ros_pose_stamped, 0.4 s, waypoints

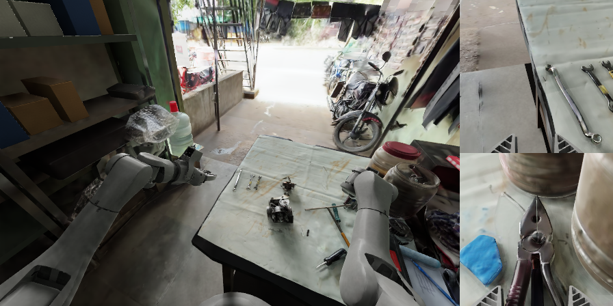R 571 -585 19, 42 -57 -71, -81 -59 0, 51. L 611 102 117, 61 -45 -65, -59 -80 0, 28. Base. Camera 53 26 649, 81 -1 -59, -1 -100 0
right_pose: {position: {x: 0.5712, y: -0.5849, z: 0.0194}, orientation: {x: 0.823, y: -0.420, z: 0.342, w: 0.173}}
right_gripper: {position: 0.0512}
left_pose: {position: {x: 0.6108, y: 0.1023, z: 0.1172}, orientation: {x: 0.864, y: -0.286, z: 0.395, w: 0.128}}
left_gripper: {position: 0.0279}
base: {forward: 0.0000, left: 0.0000, turn_left: 0.000}

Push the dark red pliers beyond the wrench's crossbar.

right_pose: {position: {x: 0.5735, y: -0.5566, z: 0.0543}, orientation: {x: 0.822, y: -0.423, z: 0.338, w: 0.175}}
right_gripper: {position: 0.0099}
left_pose: {position: {x: 0.6109, y: 0.1024, z: 0.1174}, orientation: {x: 0.863, y: -0.286, z: 0.396, w: 0.128}}
left_gripper: {position: 0.0287}
base: {forward: -0.0001, left: 0.0000, turn_left: 0.000}
